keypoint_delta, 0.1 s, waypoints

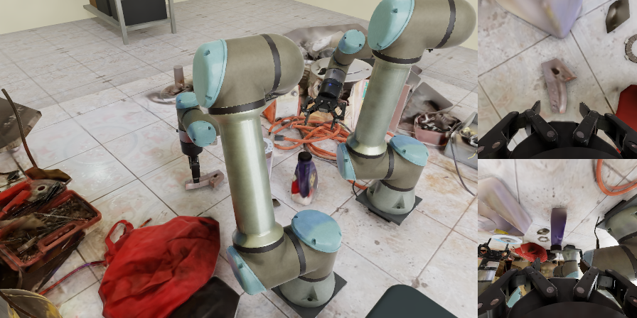R 282 646 1008, -35 55 -76, 90 -3 -43, 88. L -157 827 956, 0 100 0, 23 0 -97, 87. Camera 884, 0 62 79, 100 -1 0

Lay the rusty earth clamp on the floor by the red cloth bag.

R500500500 L500503501499499495499500504
